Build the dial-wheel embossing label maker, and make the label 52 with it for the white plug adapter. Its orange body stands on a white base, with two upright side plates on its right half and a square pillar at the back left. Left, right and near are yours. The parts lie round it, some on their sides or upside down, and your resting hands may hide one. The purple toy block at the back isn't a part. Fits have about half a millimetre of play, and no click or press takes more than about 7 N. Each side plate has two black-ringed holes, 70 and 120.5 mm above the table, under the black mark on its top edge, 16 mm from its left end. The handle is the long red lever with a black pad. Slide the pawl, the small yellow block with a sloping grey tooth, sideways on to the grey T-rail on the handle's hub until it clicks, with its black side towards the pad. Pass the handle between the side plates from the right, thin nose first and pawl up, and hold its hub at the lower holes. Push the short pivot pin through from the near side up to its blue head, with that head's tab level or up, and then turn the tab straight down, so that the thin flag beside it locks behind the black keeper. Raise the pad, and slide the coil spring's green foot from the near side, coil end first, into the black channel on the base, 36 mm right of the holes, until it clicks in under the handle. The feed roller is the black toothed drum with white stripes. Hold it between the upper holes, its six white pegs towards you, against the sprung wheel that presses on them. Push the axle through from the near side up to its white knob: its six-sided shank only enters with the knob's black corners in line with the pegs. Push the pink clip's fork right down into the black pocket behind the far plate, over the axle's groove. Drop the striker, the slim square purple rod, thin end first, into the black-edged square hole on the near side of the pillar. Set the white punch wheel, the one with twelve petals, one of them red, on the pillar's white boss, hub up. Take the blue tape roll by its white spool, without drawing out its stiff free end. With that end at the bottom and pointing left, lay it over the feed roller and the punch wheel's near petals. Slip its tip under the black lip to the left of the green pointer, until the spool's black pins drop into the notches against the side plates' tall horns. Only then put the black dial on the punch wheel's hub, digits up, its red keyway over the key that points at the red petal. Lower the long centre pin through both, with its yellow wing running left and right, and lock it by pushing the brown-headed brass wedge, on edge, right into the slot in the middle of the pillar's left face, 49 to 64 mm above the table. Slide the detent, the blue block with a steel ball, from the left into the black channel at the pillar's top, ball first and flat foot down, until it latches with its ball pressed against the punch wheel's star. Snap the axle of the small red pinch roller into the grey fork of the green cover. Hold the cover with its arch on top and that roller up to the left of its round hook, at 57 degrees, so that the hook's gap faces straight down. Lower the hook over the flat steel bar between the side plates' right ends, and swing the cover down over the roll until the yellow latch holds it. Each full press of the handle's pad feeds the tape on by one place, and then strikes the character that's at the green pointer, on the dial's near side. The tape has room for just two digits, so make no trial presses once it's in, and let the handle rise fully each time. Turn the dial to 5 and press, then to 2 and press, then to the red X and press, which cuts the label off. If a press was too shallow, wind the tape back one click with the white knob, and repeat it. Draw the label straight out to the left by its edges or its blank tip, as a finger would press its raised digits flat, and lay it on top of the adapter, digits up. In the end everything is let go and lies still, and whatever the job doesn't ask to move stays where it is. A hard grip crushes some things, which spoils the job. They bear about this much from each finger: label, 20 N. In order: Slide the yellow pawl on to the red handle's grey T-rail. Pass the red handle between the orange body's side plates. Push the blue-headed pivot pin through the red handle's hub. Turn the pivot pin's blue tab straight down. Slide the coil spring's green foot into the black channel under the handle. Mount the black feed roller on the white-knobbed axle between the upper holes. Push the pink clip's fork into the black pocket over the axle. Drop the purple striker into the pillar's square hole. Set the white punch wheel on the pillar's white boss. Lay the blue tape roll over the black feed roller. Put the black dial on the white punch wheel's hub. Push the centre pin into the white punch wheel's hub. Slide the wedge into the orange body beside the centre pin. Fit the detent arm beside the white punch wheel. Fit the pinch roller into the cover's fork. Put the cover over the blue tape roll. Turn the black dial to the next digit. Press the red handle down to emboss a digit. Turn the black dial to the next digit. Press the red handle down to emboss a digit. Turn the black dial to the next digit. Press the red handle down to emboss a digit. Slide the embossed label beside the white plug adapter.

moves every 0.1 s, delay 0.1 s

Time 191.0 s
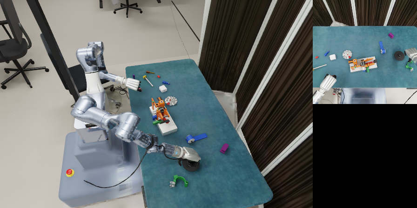C547 R540755368475596510593521531057e470649355 L465762524536590525583482447013e392684561

L516489484490494502492
L515491484490494503492
L519488480488493504492
L515489482490495503492
